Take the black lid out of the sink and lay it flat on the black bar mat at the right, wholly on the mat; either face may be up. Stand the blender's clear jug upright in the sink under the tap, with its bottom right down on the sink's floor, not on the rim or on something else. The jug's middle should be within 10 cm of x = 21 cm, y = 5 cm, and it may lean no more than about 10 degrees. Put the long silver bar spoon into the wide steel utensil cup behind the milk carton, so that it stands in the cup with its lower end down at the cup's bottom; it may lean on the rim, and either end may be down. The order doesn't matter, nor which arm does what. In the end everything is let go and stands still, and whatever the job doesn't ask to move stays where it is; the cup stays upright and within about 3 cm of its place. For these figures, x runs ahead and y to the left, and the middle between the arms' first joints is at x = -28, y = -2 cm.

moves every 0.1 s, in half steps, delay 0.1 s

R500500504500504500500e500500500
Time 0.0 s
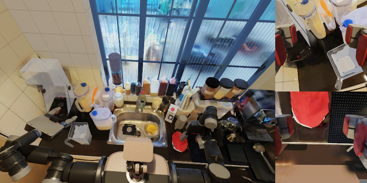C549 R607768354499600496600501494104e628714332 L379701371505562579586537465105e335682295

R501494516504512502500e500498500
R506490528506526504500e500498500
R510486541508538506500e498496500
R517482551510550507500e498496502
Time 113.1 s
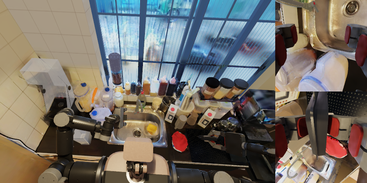C549 R653774360465578551494553415021e662673257 L473752398512584554495554416105e403653336

R500530502
R500518500
R500516498
R500522498
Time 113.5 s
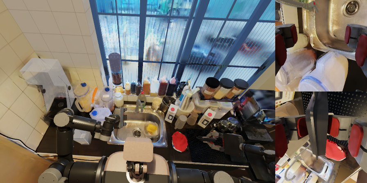C549 R653779361465578551495553415021e662673259 L473752398512584554495554416105e403653336

R498520498
R500518492
R499518486
R500510496498500500527
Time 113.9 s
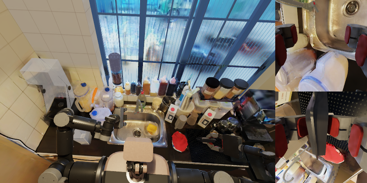C549 R653783359465579551495553415021e662674260 L473752398512584554495554416105e403653336

R500504506500500500527
R500504502500500500522e500506496
R500508492500500500513
R500508494500500500518
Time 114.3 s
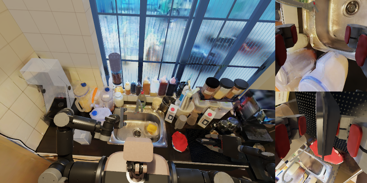C549 R653784359465579551495552415059e663675260 L473752398512584554495554416105e403653336

R500512492500500500512
R499514490500500500513
R499518486500502500508
R499520488500502500506
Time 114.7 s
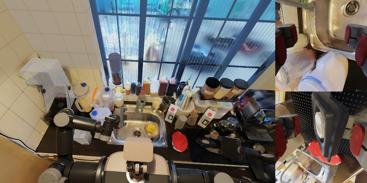C549 R653787357465579551495552415082e663676259 L473752398512584554495554416105e403653336

R499520488
R499512482
R498504474
R499502476
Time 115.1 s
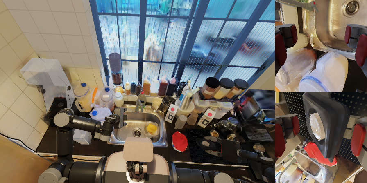C549 R653791353465579551494552415085e662677257 L473752398512584554495554416105e403653336

R499500478
R498500474
R500500474
R498498474
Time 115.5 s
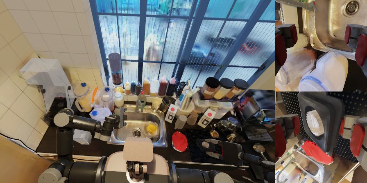C549 R653790349466579551494553415085e661677252 L473752398512584554495554416105e403653336

R498494472
R500494472
R501496484
R499488488500500500507
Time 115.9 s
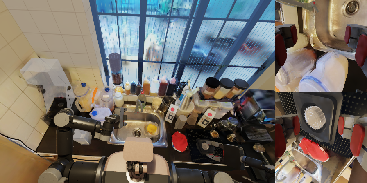C549 R652789343466579551495553415086e659677247 L473752398512584554495554416105e403653336

R499480484
R499478482
R499478484
R501486488
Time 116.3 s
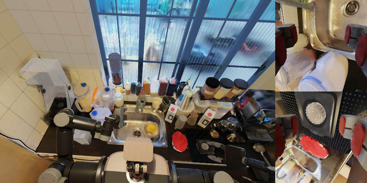C549 R652785340466579551495553415089e658676244 L473752398512584554495554416105e403653336

R502484492500500500518
R500476492500500500517
R500474492500500500506
R500474492
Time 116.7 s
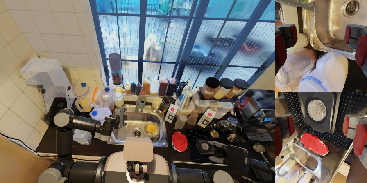C549 R652781339465579551495553415106e656674241 L473752398512584554495554416105e403653336

R502474492
R501474490
R500484494
R500496498
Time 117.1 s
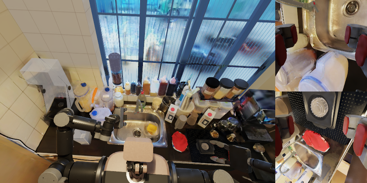C549 R652775337465578551495553415106e654672239 L473752398512584554495554416105e403653336

hold
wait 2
L490490503500496500500e498496496
L460462506502482498500e485484487
L422426507504466494500e466468472
